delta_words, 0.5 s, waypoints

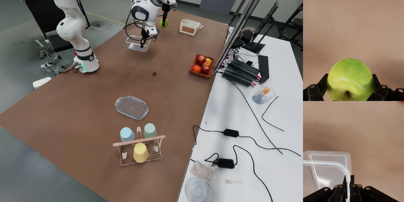R -46 608 1028, -24 96 18, -25 12 -96, 6. L 156 549 1347, 0 100 0, -20 0 -98, 79. Camera 772, 5 81 59, 100 -6 0

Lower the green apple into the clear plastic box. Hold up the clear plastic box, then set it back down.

R right 35 down 4 away 55 tipaway 2 cw 41 tipright 1 close 6 L left 59 up 18 near 78 ccw 43 close 40
